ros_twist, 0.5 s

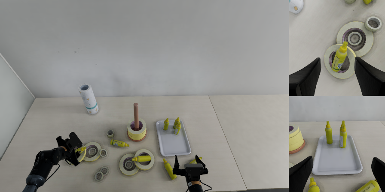R 181 -297 163, 96 -3 -27, -3 -100 0, 100. L 252 282 165, 53 -5 -84, -68 -61 -40, 56. Camera -92 -54 963, 66 -4 -75, -4 -100 2

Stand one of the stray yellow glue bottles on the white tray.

right_twist: {linear: {x: 0.000, y: 0.000, z: 0.000}, angular: {x: 0.00, y: 0.00, z: 0.00}}
right_gripper: {position: 0.100}
left_twist: {linear: {x: 0.058, y: 0.023, z: -0.069}, angular: {x: 0.34, y: 0.78, z: -0.72}}
left_gripper: {position: 0.055}
